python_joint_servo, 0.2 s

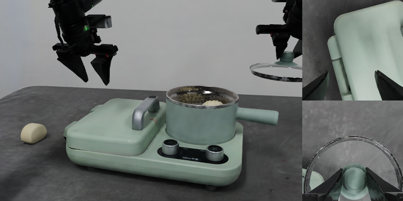R joints 5 84 79 -42 -4 -1, 414 -260 222, 63 8 -77, 13 -99 0, 30. L joints -22 89 79 -56 2 0, 340 169 168, 36 -16 -92, -36 -93 2, 59. Camera -332 -79 337, 94 16 -30, 17 -99 0
right.servo_j([0.086, 1.471, 1.387, -0.729, -0.078, -0.017])
right.gripper.move(0.030)
left.servo_j([-0.378, 1.548, 1.380, -0.971, 0.034, -0.007])
left.gripper.move(0.059)

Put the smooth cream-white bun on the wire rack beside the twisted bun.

right.gripper.move(0.000)
left.servo_j([-0.276, 1.506, 1.311, -0.958, 0.050, 0.040])
